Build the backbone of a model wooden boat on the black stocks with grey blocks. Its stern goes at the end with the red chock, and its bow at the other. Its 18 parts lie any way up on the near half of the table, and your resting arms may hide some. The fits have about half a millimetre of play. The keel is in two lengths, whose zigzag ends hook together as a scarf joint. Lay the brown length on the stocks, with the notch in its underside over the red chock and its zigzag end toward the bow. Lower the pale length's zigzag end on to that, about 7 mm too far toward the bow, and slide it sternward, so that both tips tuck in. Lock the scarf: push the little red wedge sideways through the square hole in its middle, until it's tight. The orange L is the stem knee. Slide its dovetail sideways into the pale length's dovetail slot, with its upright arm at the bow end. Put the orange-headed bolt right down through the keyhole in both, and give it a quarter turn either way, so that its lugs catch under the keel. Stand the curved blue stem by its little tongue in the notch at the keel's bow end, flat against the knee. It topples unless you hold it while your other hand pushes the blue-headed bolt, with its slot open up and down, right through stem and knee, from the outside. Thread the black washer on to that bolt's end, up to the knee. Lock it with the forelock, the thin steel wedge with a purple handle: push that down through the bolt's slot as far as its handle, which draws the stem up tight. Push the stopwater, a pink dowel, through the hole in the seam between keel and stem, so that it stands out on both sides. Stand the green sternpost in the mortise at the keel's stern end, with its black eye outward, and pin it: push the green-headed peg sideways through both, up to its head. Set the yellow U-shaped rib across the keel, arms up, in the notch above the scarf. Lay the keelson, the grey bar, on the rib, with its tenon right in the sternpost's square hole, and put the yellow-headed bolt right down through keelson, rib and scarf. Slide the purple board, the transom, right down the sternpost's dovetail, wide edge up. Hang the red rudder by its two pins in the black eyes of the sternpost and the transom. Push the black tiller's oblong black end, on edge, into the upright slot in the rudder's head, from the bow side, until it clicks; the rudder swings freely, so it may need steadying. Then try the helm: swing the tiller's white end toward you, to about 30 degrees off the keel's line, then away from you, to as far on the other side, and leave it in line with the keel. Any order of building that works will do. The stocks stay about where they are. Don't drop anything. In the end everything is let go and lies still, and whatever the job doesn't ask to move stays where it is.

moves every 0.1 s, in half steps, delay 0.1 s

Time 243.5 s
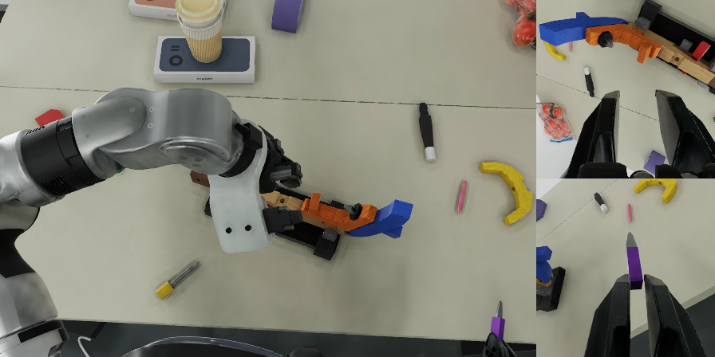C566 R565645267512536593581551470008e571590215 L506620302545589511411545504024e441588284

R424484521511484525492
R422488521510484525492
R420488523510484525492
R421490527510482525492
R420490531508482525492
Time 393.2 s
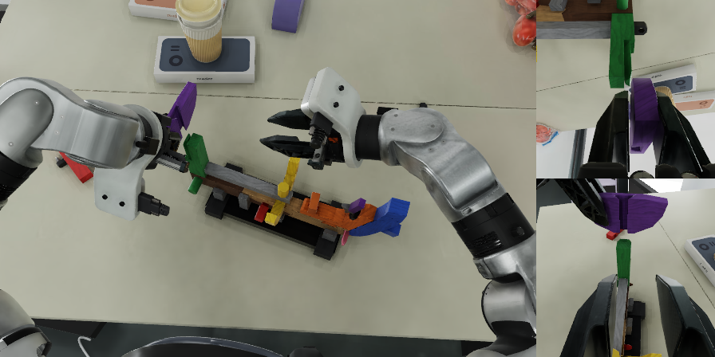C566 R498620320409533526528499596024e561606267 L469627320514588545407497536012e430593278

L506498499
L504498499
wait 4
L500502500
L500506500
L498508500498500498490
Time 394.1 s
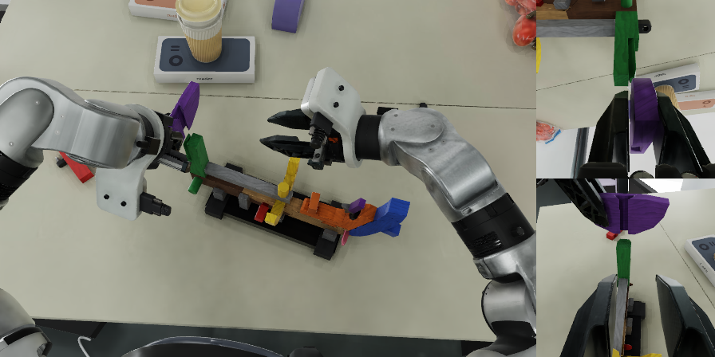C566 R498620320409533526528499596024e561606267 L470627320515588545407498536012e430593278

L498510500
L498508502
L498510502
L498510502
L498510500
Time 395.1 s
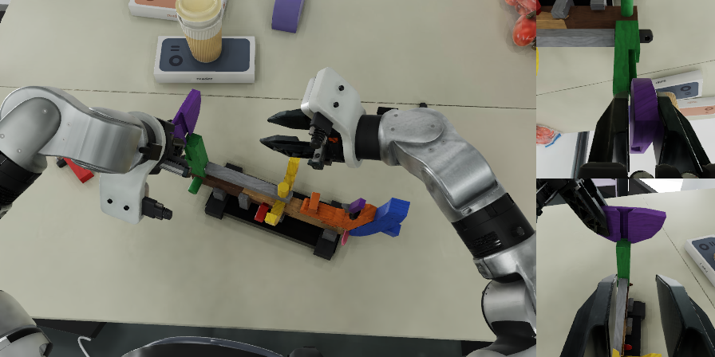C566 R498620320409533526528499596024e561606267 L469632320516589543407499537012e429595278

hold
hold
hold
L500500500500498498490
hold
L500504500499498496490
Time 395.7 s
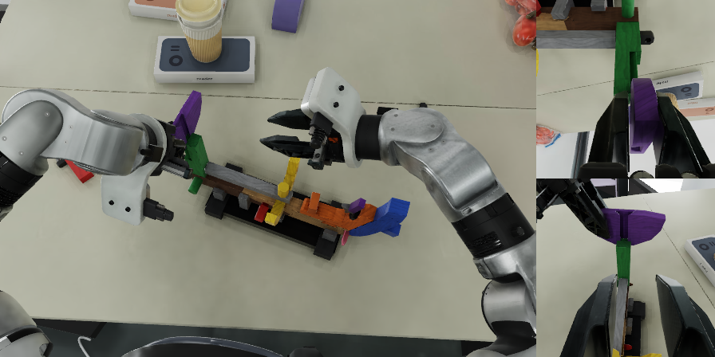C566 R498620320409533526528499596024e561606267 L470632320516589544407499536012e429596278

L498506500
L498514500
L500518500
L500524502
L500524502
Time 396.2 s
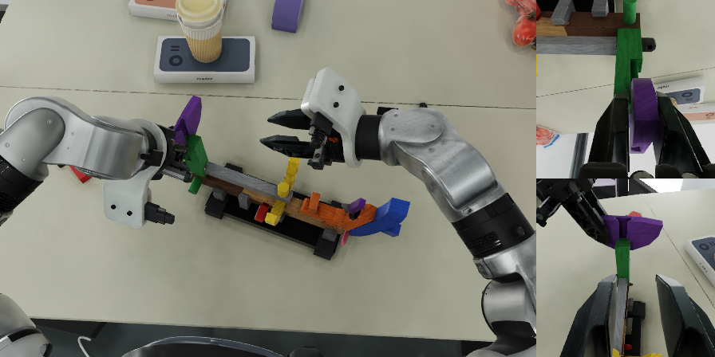C566 R498620320409533526528499596024e561606267 L469635320517589543407501536012e428598277

L500516502
L502514502
L502514502
L502516500
L500510500
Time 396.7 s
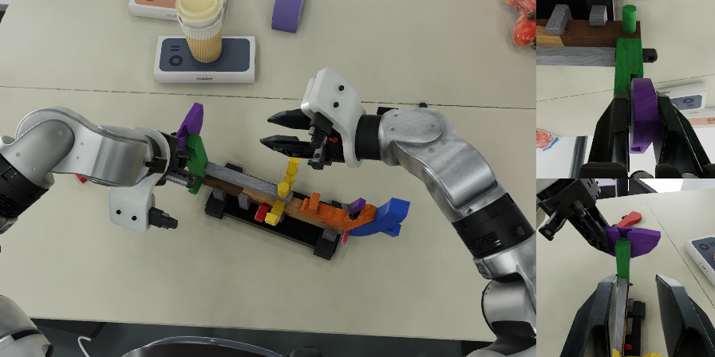C566 R498620320409533526528499596024e561606267 L469639320517589543407501536012e428600277

L500510502
L500512502
L500512502
L500510500
L500506500
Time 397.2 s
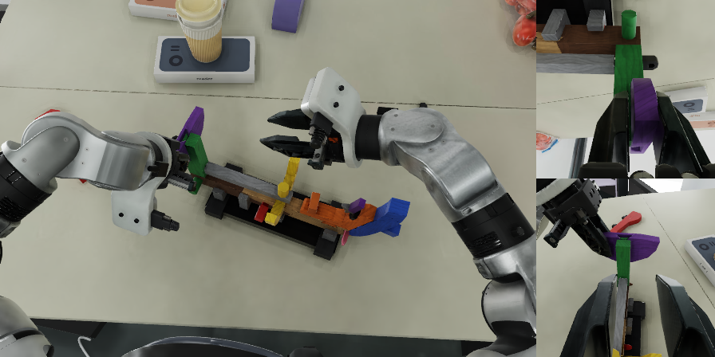C566 R498620320409533526528499596024e561606267 L469642320517588543407501536012e428601277

hold
hold
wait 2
L500500500500500500514
L500500500500500500511
L500500500500500500508
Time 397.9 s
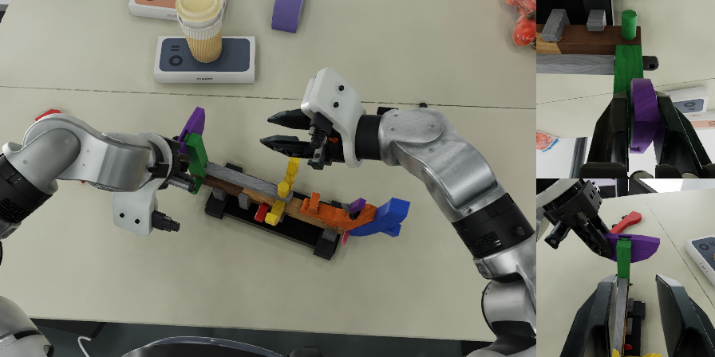C566 R498620320409533526528499596024e561606267 L469642320517588544407500536021e427601277

hold
L497486494
L494474487
L493458479
L493452477500498500500
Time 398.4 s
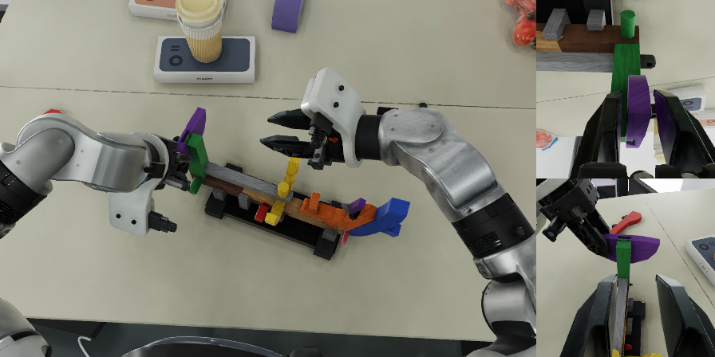C566 R498620320409533526528499596024e561606267 L468639319517588544406501535021e426599275

L492444473500488498505
L490438471501480496505
L485450476501468492508
L480464485499462492506
L473486498499456494507
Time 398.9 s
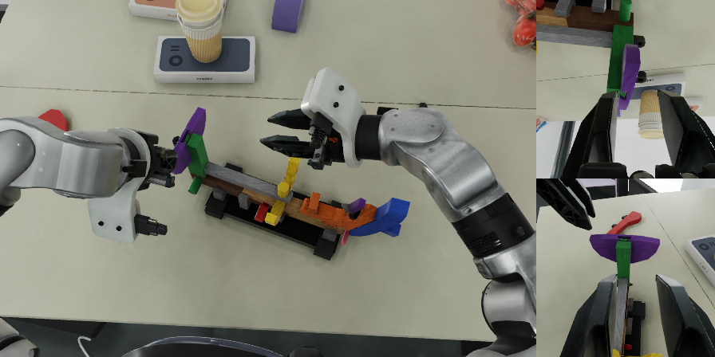C566 R498620320409533526528499596024e561606267 L465627314513586549402503520030e423594271

L465498507501454494505
L451516513499450496505
L442528518500450498500
L437538523498452500500
L429544524498454502500
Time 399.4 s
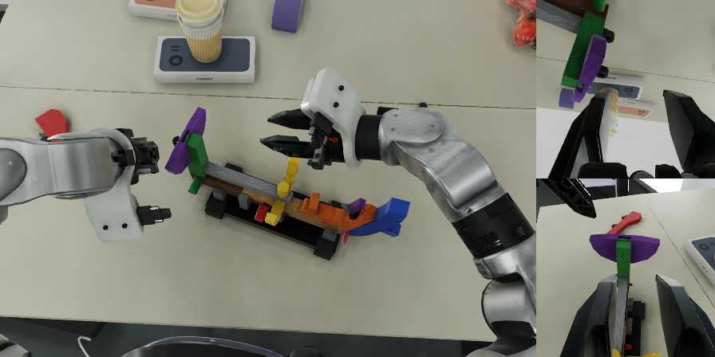C566 R498620320410533526528499596024e561606267 L456631317498587550401506486036e421594267

L446534520500468502500
L446534520500470502500
L442540522500470502500
L435546523498468502500
L435550523498470502500
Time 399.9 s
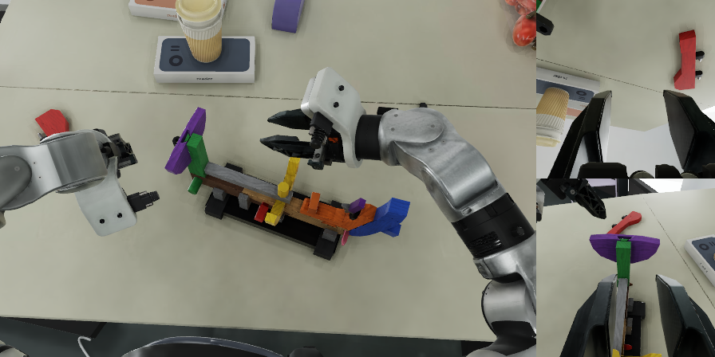C566 R498620320410533526528499596024e561606267 L444640320485587547407504462036e420596266

L437552523498470502500
L438552521499472504500
L440552520499474504500
L444552518499476504500
L450548517499478504500
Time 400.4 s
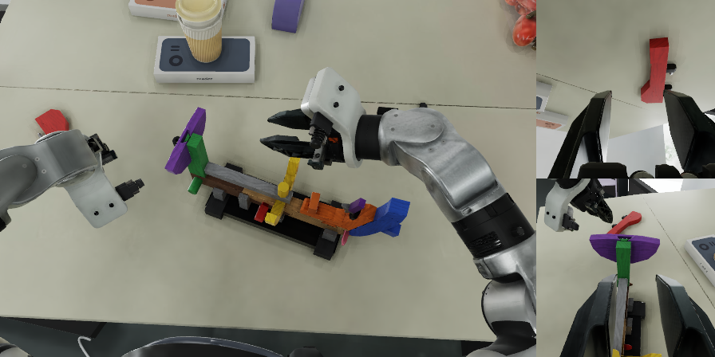C566 R498620320410533526528499596024e561606267 L433652324476588541416502446036e420600267

L465530511501486504500
L471524510501488504500
L475524508499490504500
L477524507499490504500
L478522505499492504500
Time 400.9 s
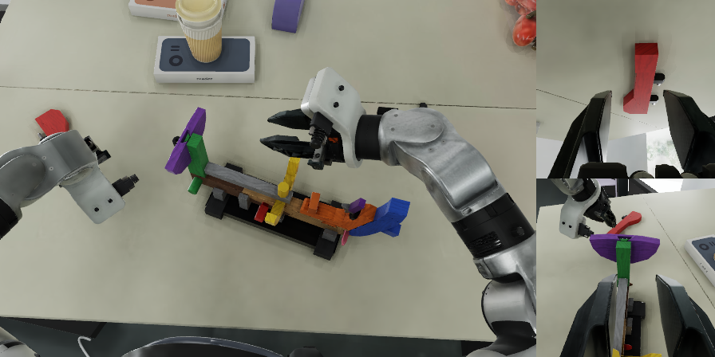C566 R498620320410533526528499596024e561606267 L428658326471588538421500438036e422604269

L482516504500494502500
L486514504500494502500
L486514504
L490510501
L488510502498496502500
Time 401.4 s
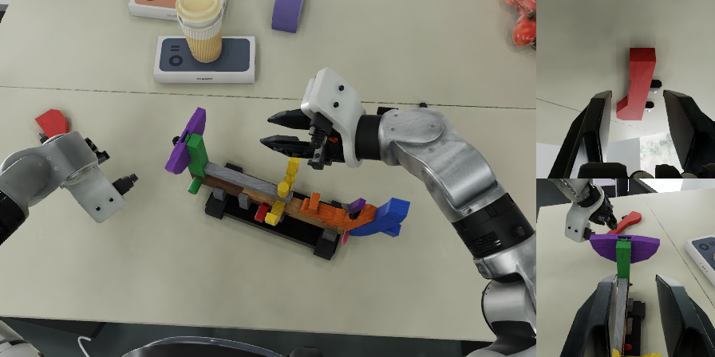C566 R498620320410533526528499596024e561606267 L426662327469588537423500436036e423606270

L490512503
L490510503
L494504501
L494500499
hold
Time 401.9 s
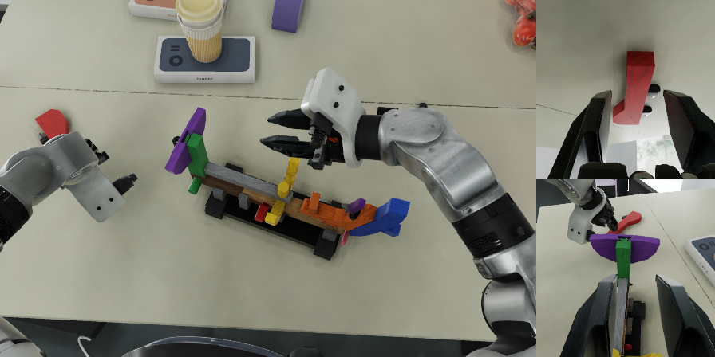C566 R498620320410533526528499596024e561606267 L425663328468588536424499435036e423606271

L496500499
L496500499
L496498499
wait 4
L499512504
L497524506
L497522506
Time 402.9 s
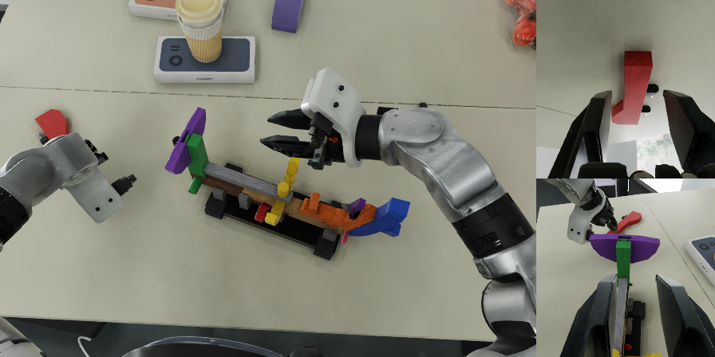C566 R498620320410533526528499596024e561606267 L425665328468588536424499435036e423607271

L493522505
L495520505
L497522505
L496516503
L497516505
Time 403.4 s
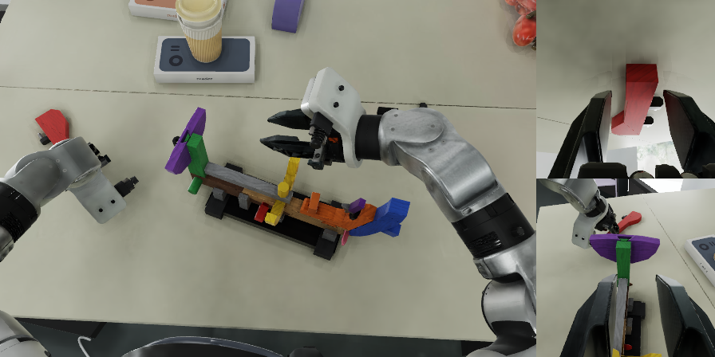C566 R498620320410533526528499596024e561606267 L424668329468588536424499435036e425609272

L497516505
L496516503
L496512501
L498510500
L500506500
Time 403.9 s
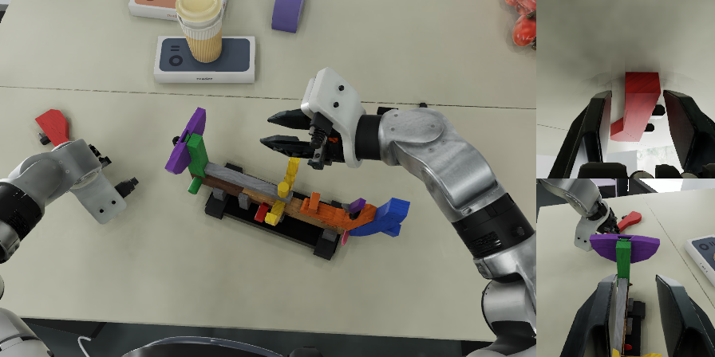C566 R498620320410533526528499596024e561606267 L423671330468588536424499435036e426610273

L500504500
L500502500500500500474
L500502500500500500474
L502502500500500500484
L502502500500500500489
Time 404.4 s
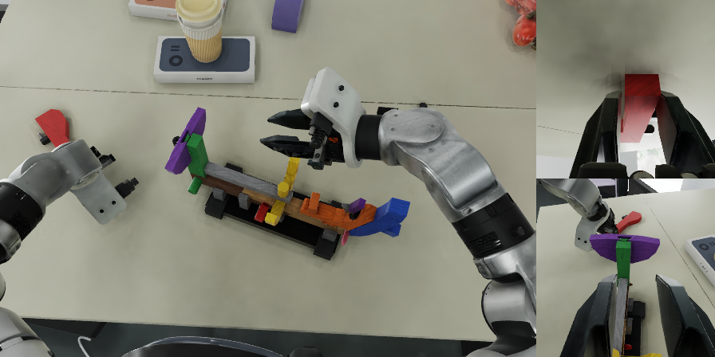C566 R498620320410533526528499596024e561606267 L423671330468588536424499435022e425610273

L502502500500500500489
L500502500500500500489
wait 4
L502488498
L503474495
L505456493499494494490
L505444495502486488490
L512436502505480477490
L517434504506474471490
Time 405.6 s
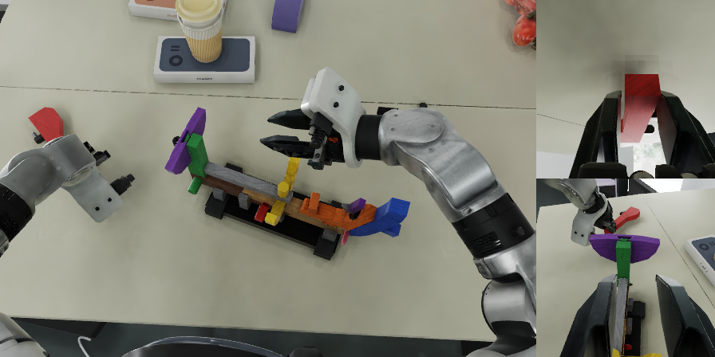C566 R498620320410533526528499596024e561606267 L423665328470589534428503431022e424607271

L521434505507470465490
L521436505507468463490
L525440507509468460490
L525442507509468460490
L525446507509468462490
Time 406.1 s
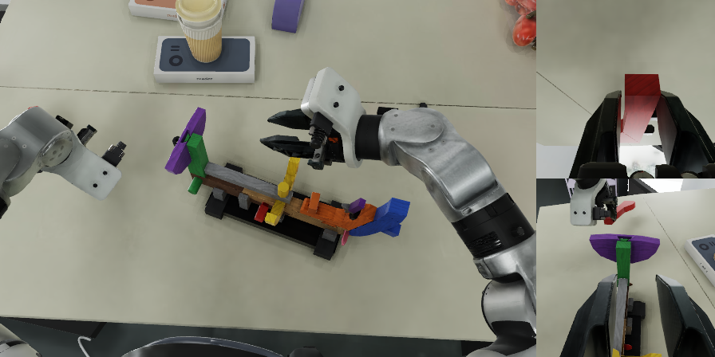C566 R498620320410533526528499596024e561606267 L427654329486593533448522417022e422603269

L525450507507468463490
L527452504507468463490
L525452505507468461490
L525452505507468461490
L527454504507468461490
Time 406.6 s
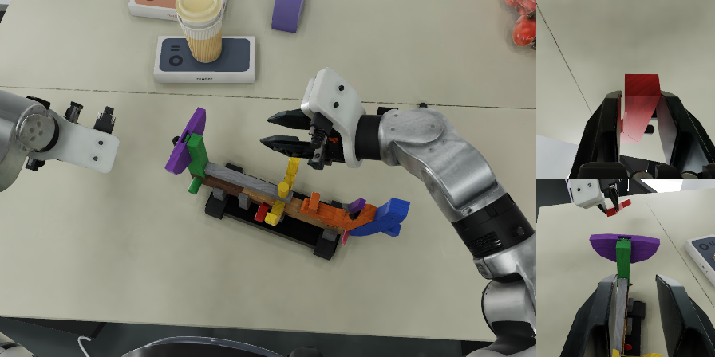C566 R498620320410533526528499596024e561606267 L432646330502593536476536410022e420601267

L527456504507468461490
L527456504509468462490
L527454506509468462490
L527452508511468462490
L527454508511470460490
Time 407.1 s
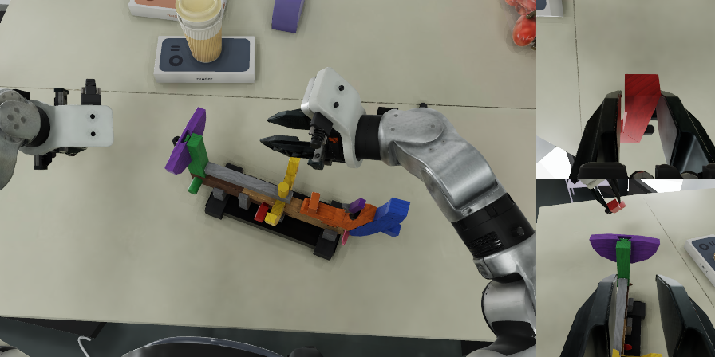C566 R498620320410533526528499596024e561606267 L437640330516589542509541409022e419600266

L527454508511470460490
L529454508511470462490e495504493
L529454508511468462490e495506493
L529452508511468462490
L529448508513470462490
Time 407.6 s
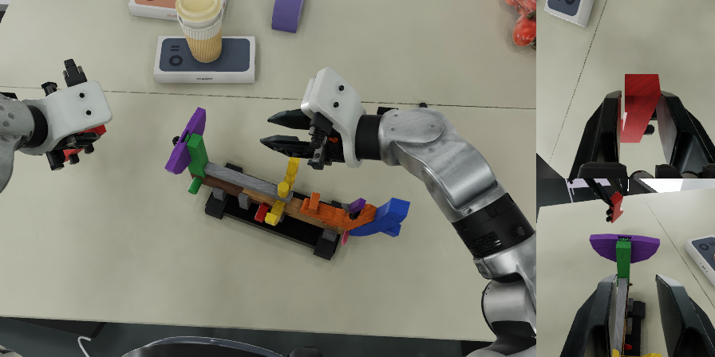C566 R498620320410533526528499596024e561606267 L442635331527581551541538417022e418601264

L531452506511470462490
L533454506511470462490
L535454505511470462490
L533458502511470462490
L532458500511470464490
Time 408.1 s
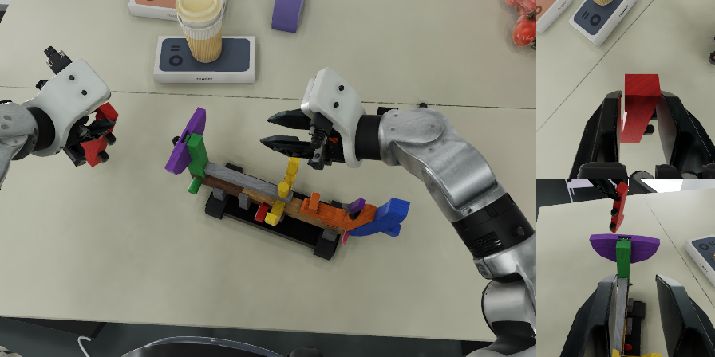C566 R498620320410533526528499596024e561606267 L449629332534570563568527432022e419605264

L534458499511470464490
L536458497511472464490
L536464495511470464490
L533468491510472468490
L531474490509478475490
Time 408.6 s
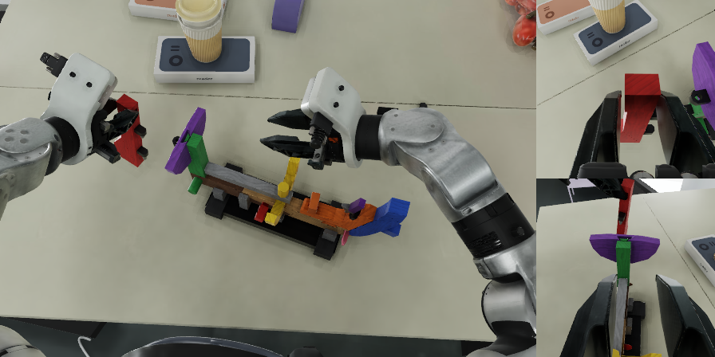C566 R498620320410533526528499596024e561606267 L458625332535558574587509452022e423615268

L517476492508486487490e517520510
L515482492507490491490e499506496
L517484494507492489490
L529490492504496485490
L523492493505496489490
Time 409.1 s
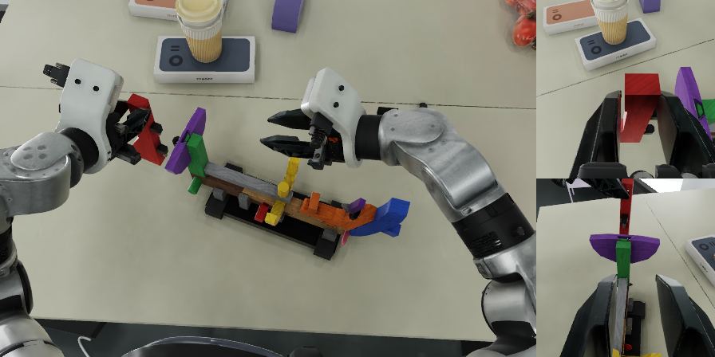C566 R498620320410533526528499596024e561606267 L461623331531552579592503462022e427621270

L521490493505498493490e482490484
L519492493505498493490e477486483
L519492493505500493490
L525492494503502492490
L514490496
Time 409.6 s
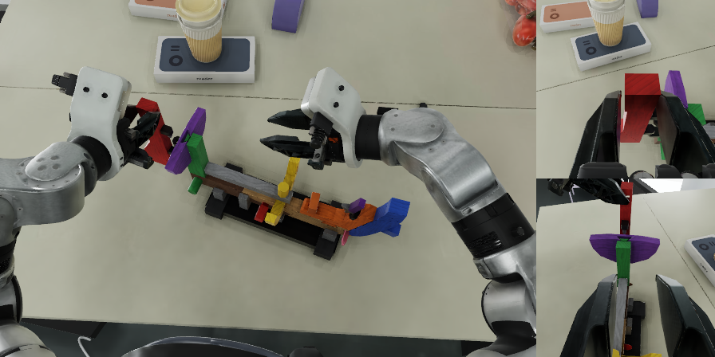C566 R498620320410533527528499596024e561606267 L463623330531550581594500465022e425621268

L512492496
L508488499
L508488499
L506488499
L506488499
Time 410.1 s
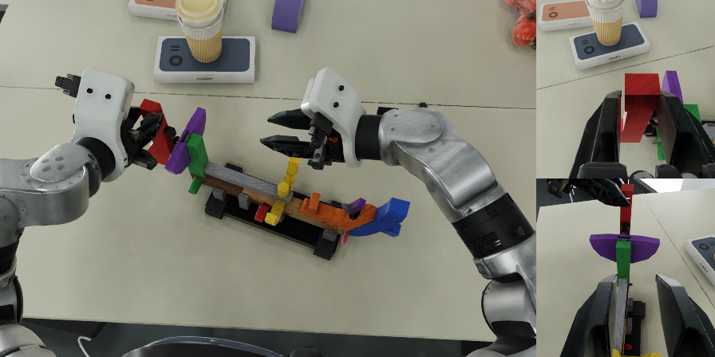C566 R498620320410533527528499596024e561606267 L464623330531550581594499465022e425621268

L506490499
L504492499
L502496500
hold
hold
